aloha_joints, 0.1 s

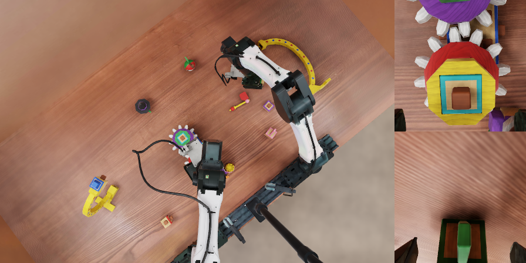R joints -2 135 102 -78 20 -39, 357 -316 31, -37 -33 -87, 66 -75 0, 65. L joints -43 90 67 -57 -9 -36, 248 57 145, 25 -1 -97, -10 -100 -2, 67. Camera 253 65 1273, 7 -6 -100, -61 -79 0
[-0.753, 1.571, 1.177, -0.998, -0.165, -0.631, 0.73, -0.038, 2.361, 1.774, -1.358, 0.342, -0.686, 0.71]

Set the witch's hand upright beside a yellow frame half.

[-0.753, 1.571, 1.177, -0.998, -0.165, -0.631, 0.73, -0.037, 2.367, 1.767, -1.355, 0.344, -0.688, 0.70]
